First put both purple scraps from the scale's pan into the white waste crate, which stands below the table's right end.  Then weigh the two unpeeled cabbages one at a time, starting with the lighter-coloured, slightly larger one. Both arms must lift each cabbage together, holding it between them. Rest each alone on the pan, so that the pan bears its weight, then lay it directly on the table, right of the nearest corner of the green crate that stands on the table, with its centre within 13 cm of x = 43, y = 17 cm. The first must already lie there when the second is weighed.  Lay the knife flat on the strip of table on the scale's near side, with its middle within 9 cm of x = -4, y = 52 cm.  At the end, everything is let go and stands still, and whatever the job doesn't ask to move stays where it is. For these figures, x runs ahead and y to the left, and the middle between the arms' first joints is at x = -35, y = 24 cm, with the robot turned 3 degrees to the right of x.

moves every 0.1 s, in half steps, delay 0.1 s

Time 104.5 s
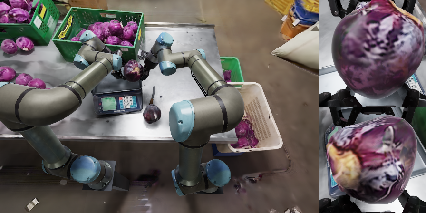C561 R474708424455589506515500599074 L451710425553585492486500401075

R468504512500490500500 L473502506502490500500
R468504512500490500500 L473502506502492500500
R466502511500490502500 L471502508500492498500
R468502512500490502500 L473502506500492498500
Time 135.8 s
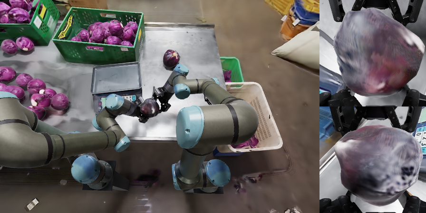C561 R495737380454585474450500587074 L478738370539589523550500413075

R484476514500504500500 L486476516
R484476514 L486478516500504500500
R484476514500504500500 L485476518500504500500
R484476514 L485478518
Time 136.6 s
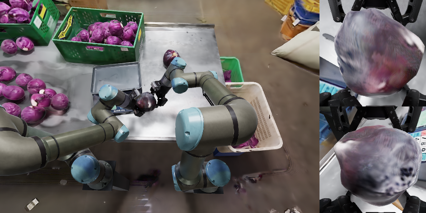C561 R490729386453585476454500589074 L473729376540589521546501411075

R484478514 L485478518
R484476514500504502500 L485476518500504500500
R484478514 L485478518
R484478512500504500500 L486476516500504500500
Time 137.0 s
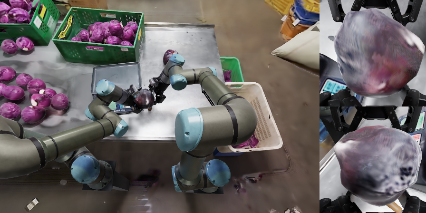C561 R488725389453585477456500590074 L470725379541589520544501410075

R484476514 L486478516
R484478512498504500500 L486478516500504500500
R486476514 L485478518500504500500
R484478514500504500500 L485478518
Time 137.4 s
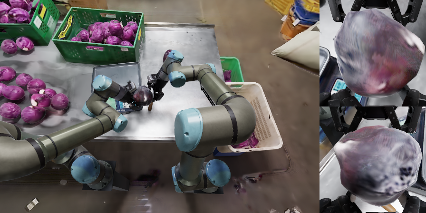C561 R485721391452585478458500591074 L468721382541589520542501409075

R484478514500504500500 L483478518498504500500
R484480514 L483478518
R484478514500504500500 L485478518500504500500
R484482514 L483482518500504500500
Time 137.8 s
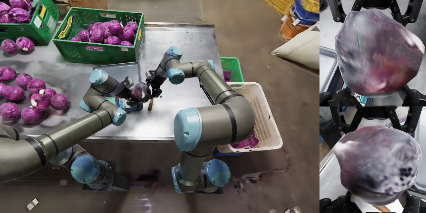C561 R483717394452585479460500592074 L465717386542589518540500408075

R484482516500504500500 L483482518
R484482516500504500500 L483482520500504500500
R484482516 L483484520500504500500
R482482516500504500500 L481486522
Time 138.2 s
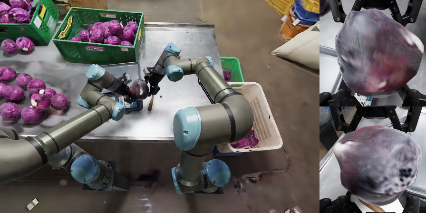C561 R480713397451585480462500593074 L462714389542589518538501407075

R481484518500504502500 L481486520498504500500
R482486516498506502500 L481488520500504500500
R481488518 L481488522500506500500
R481488518500504500500 L481490522
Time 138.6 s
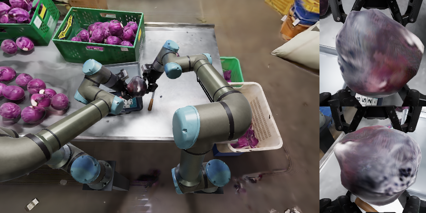C561 R477711401450585481465500594074 L459711393543589516535500406075

R479490519500504500500 L481490524498504500500
R479490519500506500500 L481492524500504500500
R479490519 L481492524
R479492517500504500500 L481494522500506500500
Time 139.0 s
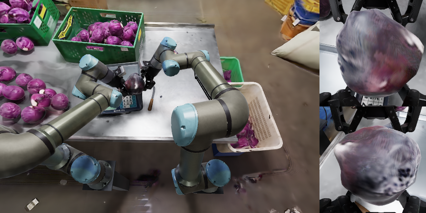C561 R474709404450585483468500595074 L456709397543589515533500406075

R479494519500504500500 L479494523
R479496519 L479496523498506500500
R479496519500504500500 L479498523500504500500
R479498519500506500500 L479500523500506500500
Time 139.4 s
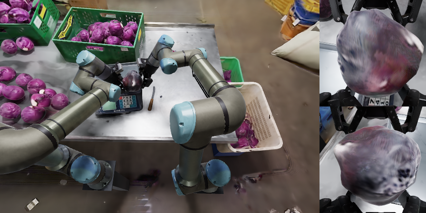C561 R471708408450585484470500595074 L452708401544589514530500405075

R479498519500506500500 L481500524
R479500519500506500500 L481500524498504500500
R479500519 L481502524500504500500
R479502519500504500500 L479502523500506500500
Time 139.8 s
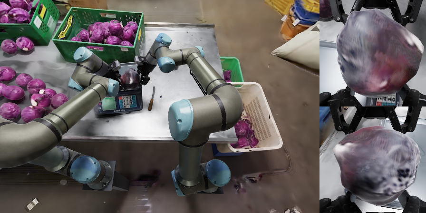C561 R467707412449585486474500596074 L448708405544589513527500404075

R479502519500504500500 L479504523
R477504519500506500500 L478504525498506500500
R479504519 L481506524
R479504519500504500500 L481504524500506500500
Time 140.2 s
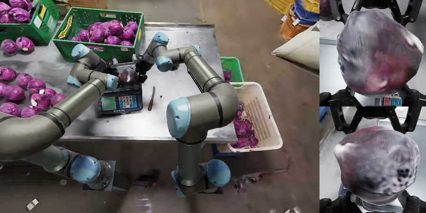C561 R464708416449585488477500597074 L445708410545589511524500403075

R479504519498504500500 L481506524
R479504519498506500500 L481506524500506500500
R479504519 L481506524
R477506519500504500500 L479506523498506500500
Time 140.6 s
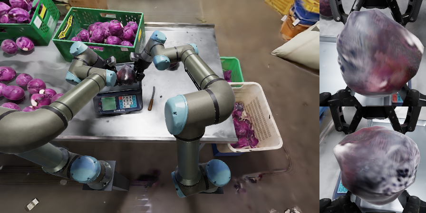C561 R461708419449585489480501598074 L441709414545589510521501402075

R477504519500504500500 L479506523
R479506519500506500500 L481506524500506500500
R479504519 L481506524
R479506519500504500500 L481506524500506500500
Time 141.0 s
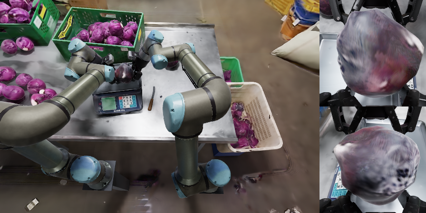C561 R457709423448585490482501598074 L437710418545589509518501402075

R479504519500504500500 L481506524
R479506519500506500500 L481506524498506500500
R479504519 L481506524
R479508517500504500500 L481508522500506500500
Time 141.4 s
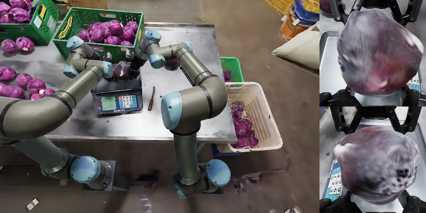C561 R454710427448585492485501599074 L434711423545589507515500401075

R479510517500504500500 L481512522
R479514517 L481514522500504500500
R484518516500504500500 L485520518498504500500
R486524512 L488524514
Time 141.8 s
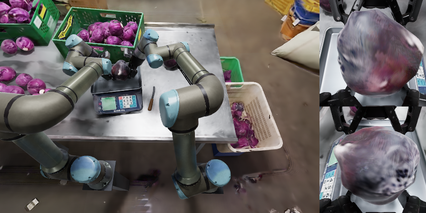C561 R450712430448585493488501599074 L431713427545589506512501401075

R489526509 L490528511
R491530505 L493530507
R494530501 L495532503
R496532497 L498532502
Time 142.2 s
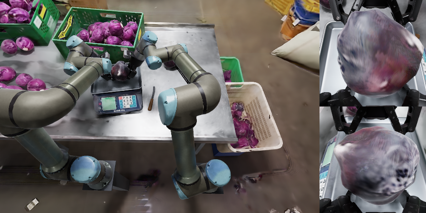C561 R449716432447585494489500599074 L429717429545589505511500401075

R496526497 L498526500
R498520498 L500520500
R499518496 L500518498
R499518496 L498518498
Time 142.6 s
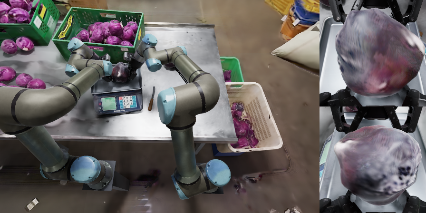C561 R449720433447585494489500599074 L429721429545589506511500401075

R501516496 L496514497
R505512497 L494512497
R508506497 L490506497
R510502499 L488504496
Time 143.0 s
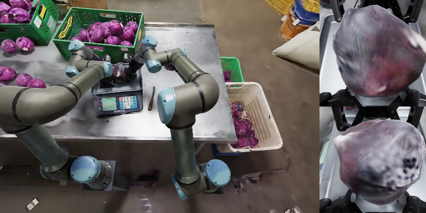C561 R449722432447585494489500599074 L429723429546589505511500401075

R516494500 L484496496
R520488501 L480490495
R526482502 L476482497
R526480502 L476478497
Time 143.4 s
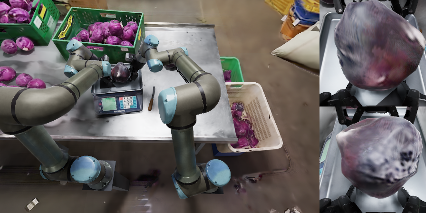C561 R451721433447585494489500599074 L426722429545589505511500401075

R526478502 L478476497
R524478501 L478476497
R524478501 L476476497
R524478501 L476478497
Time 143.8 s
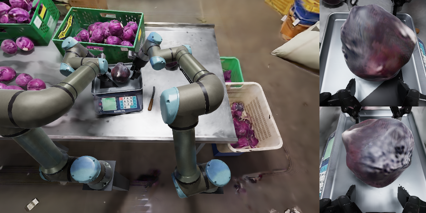C561 R456717433447585494489501599074 L422718428545589505511500401075

R524476501 L478478497
R524476501 L478478497
R524476503 L478476497
R516484502 L484486496
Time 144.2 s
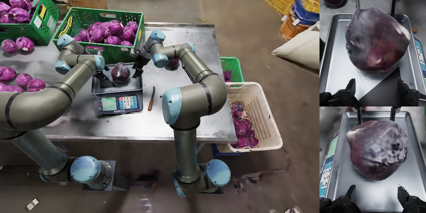C561 R460713433447585494489501599074 L419713428545589505511500401075

R508492501 L492494497
hold
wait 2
R492506499 L506508499
R482514497 L514514500
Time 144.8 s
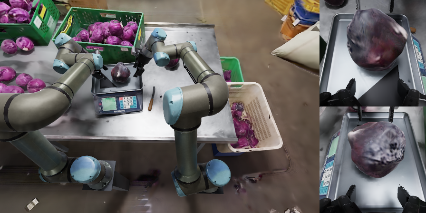C561 R461712433447585494489500599074 L417712428545589505511500401075

R472520496 L522520503
R472522496 L520524503
R472522496 L520524503
R472522498 L520522501
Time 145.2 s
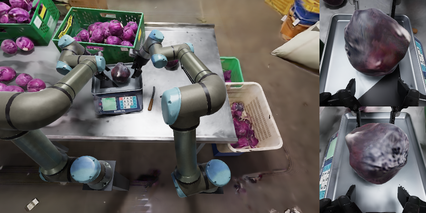C561 R457714433447585494489500599074 L421715428546589505511500401075

R472522498 L522524501
R472522498 L522524503
R474522498 L520526503
R476522499 L520524503
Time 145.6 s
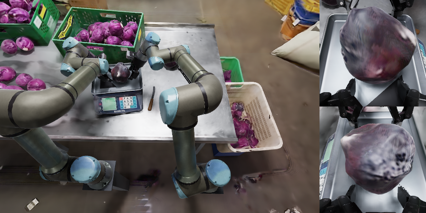C561 R452718433447585494489500599074 L424719428546589505511500401075

R484516498 L514520500
R486514498 L514516502
R484514498 L512514502
R484510498 L512508502
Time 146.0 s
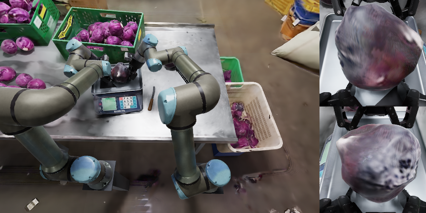C561 R449720432447585494489500599074 L427721429546589505511500401075

R488498498 L510498501
R494488499 L506488501
R496482499 L504482501
R496472499 L502474500
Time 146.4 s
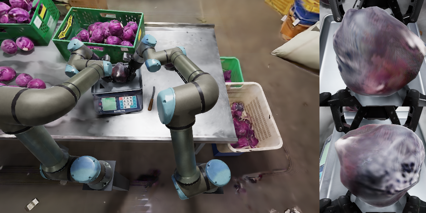C561 R448721432448585493489501599074 L428721429545589505511500401075

R498464502 L502468500
R498462502 L502464500
R498462502 L502464500
R498476500 L502478500
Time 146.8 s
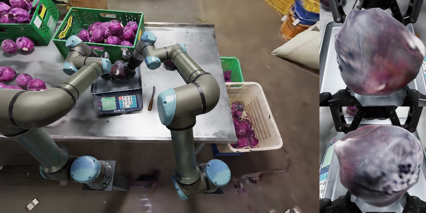C561 R448715432448585493489501599074 L428716429545589505511500401075

R498486500 L502490502
R498496500
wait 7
R508492503500504500500 L510492503500504500500
R516484504 L517484506
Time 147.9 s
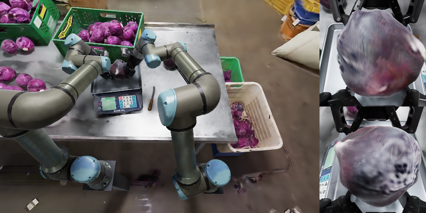C561 R448713432448585494489501599074 L428714429545589505511500401075

R522480505500506500500 L521480507500506500500
R525488506500506500500 L525488506500506500500
R529494506500508500500 L529492508500508500500
R531498508500508500500 L531496510500506500500
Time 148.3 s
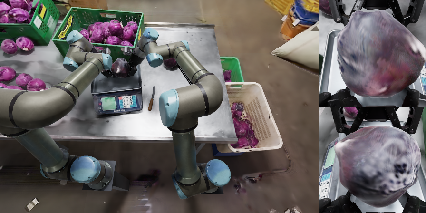C561 R451710433447585496492500600074 L432711430545589504507500400075

R531496508500508500500 L531496510500506500500
R531498508500506500500 L531498510500506500500
R533498507500506500500 L533500509500508500500
R531500506500506500500 L531500508500508500500
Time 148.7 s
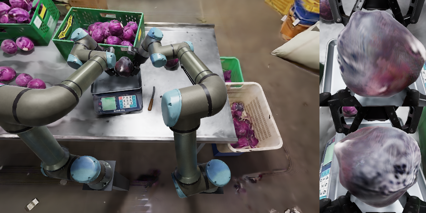C561 R457710434447585498497500600074 L437710433545589502504501400075

R531498506500508500500 L531500510500508500500
R531500508500508500500 L531500510498506500500
R533500509500508500500 L533500511498506500500
R533500509500508500500 L533498509498506500500
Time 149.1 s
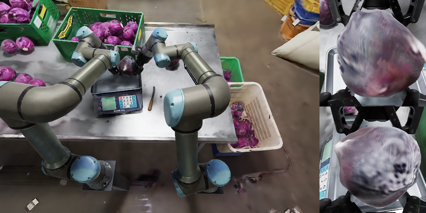C561 R462709435447585500501500600074 L443710435545589500499500400075

R531500508500508500500 L531498510500508500500
R531500506500508500500 L531498510500508500500
R531500506500506500500 L531500510500508500500
R533500507500506500500 L533500509500506500500
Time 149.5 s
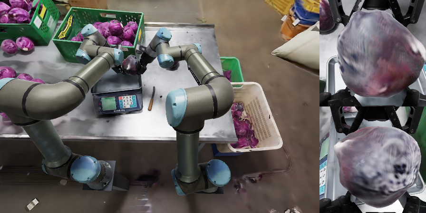C561 R468709436447585503506500600074 L448710437545589498494500400075

R531500508500506500500 L531500510500506500500
R531500508500508500500 L531498510500508500500
R531498508500508500500 L531498510500508500500
R533500507500508500500 L531500508500508500500
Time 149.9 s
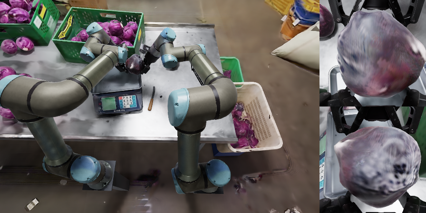C561 R473709438447585505510500600074 L454710439545589496490501400075

R533500507500508500500 L533502509498506500500
R531502508500508500500 L531502510498506500500
R531502508500508500500 L531502510498506500500
R531504506500506500500 L531502510500508500500
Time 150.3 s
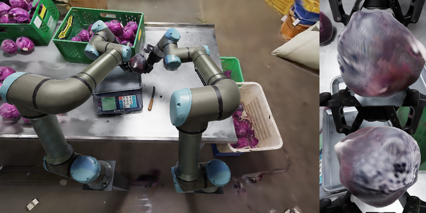C561 R478709439447585508514500599074 L459710441545589494486500401075

R533504507500506500500 L533502509500508500500
R531506506500506500500 L531504508500508500500
R531506508500508500500 L531506508500506500500
R531506508498508500500 L531506510500506500500
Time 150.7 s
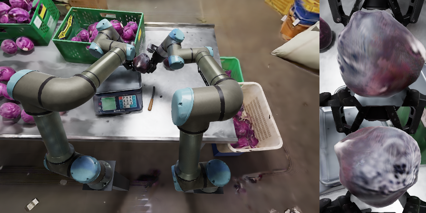C561 R484709440448585510518500598074 L465710443545589492482500402075

R531508508498508500500 L531508510500506500500
R531508506500508500500 L531508510500506500500
R529510506500508500500 L529510508498506500500
R529510506500506500500 L529510508498506500500
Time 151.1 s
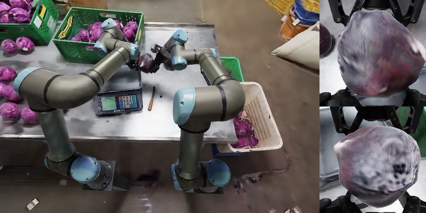C561 R489711441448585512523500597074 L470712445544589490478500402075

R529512508500506500500 L529512508500508500500
R529514506500506500500 L529512508500508500500
R529514506500506500500 L529514510500506500500
R529514506500506500500 L529514508498506500500
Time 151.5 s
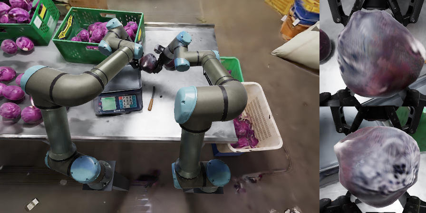C561 R494713442449585514526500597074 L475713446544589488474500404075

R529516506500506500500 L529516508
R527516506500508500500 L527516508500506500500
R527518506500508500500 L527518508500506500500
R525520506500506498500 L527516508500508500500
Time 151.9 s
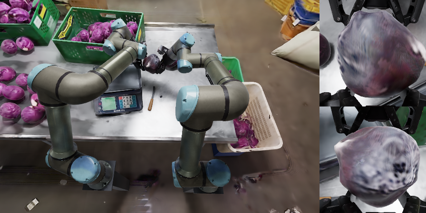C561 R499715443449585516530500595074 L480716448543589487471500404075

R525520508500506498500 L527518508500506500500
R525522508 L525520508500506500500
R525524506498506502500 L525522508
R525524506498506502500 L525522508500506500500
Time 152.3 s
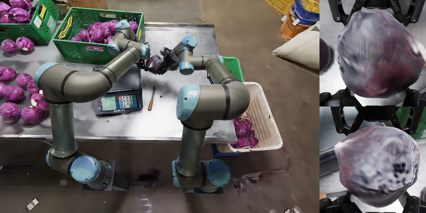C561 R503718444450585518533500594074 L484720450543589485467500406075

R523526505498506500500 L523522507
R523526505500506500500 L523522507500506500500
R523526505 L523522505
R523526505500506500500 L525522508500506500500
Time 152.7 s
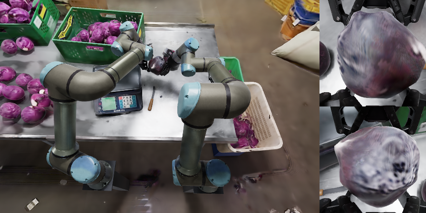C561 R507722445451585519536500593074 L489723451542589484464500407075

R522526505 L521522507
R523528505498506500500 L523524507498506500500
R523528505498506500500 L523524505498506500500
R523528505500506500500 L523522507500506500500
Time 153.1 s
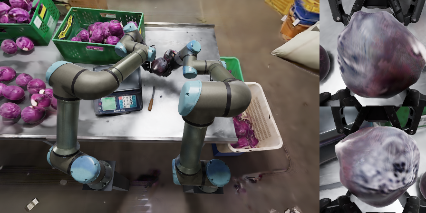C561 R511726446451585520539500592074 L492727453542589483461500408075

R522526503500506500500 L523522505500506500500
R523526505 L523524505
R523526505498506500500 L523524507500504500500
R523528505 L523524507500504500500
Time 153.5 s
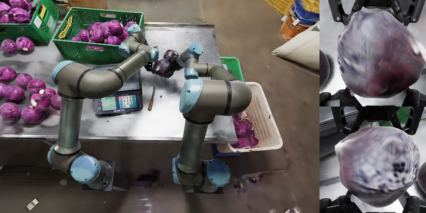C561 R515730447452585522542500591074 L496731454541589481458500409075

R523526505500506500500 L523522507500506500500
R522528503500506502500 L523522505
R522528503500506502500 L522524505500506500500
R522528503 L522526505
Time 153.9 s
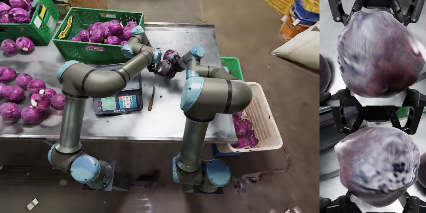C561 R518734448453585524545500590074 L500735456541589480456500410075

R522528505498504500500 L521526507500506500500
R518530504 L518526504
R516532504498506500500 L518528504
R516532502 L516530502498502500500
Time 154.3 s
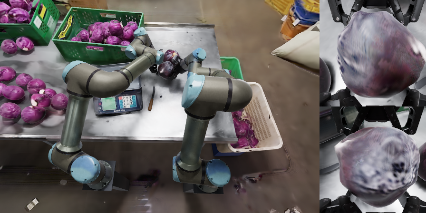C561 R522739449453585524546500589074 L504740457540589479453501412075

R514534502 L512530502
R510536501 L510532501500504500500
R506536501 L506532501
R504534499 L504532501
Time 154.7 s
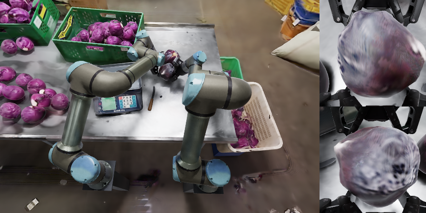C561 R523744449453585525548500588074 L506745458540589479452501412075

R502530498 L502530498
R502526498 L500524498
R502522500 L500520498
R502518500 L500516498
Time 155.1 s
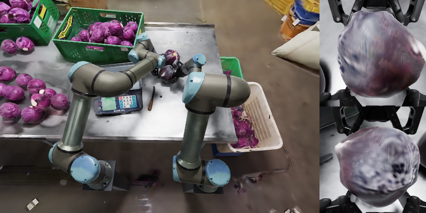C561 R524748449454585525548500588074 L506750458540589479452501412075

R502518498 L500516498
R502516498 L498514498
R505514497 L498512500
R507510495 L494508501
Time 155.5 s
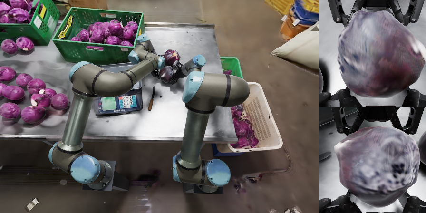C561 R524750449453585525548500588074 L506752458540589479452501413075

R511506493 L492504503
R516500490 L485494506
R520492489 L480490509
R522486487 L478482511
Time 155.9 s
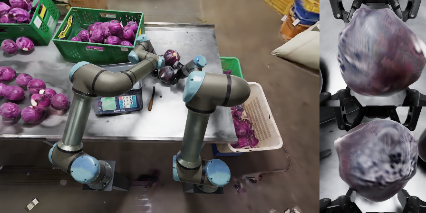C561 R525751448453585525548500588074 L505752458540589478451501413075

R524482487 L478476513
R522482487 L478472511
R524482487 L478472511
R522482485 L478472511
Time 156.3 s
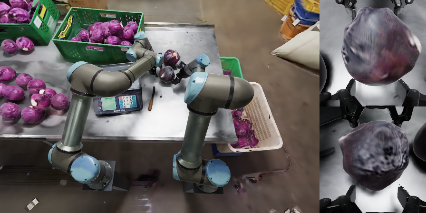C561 R529747447453585525548500588074 L502749460540589478451500413075

R524482485 L478472513
R522482485 L478472513
R524482487 L478472513
R522480487 L478472511
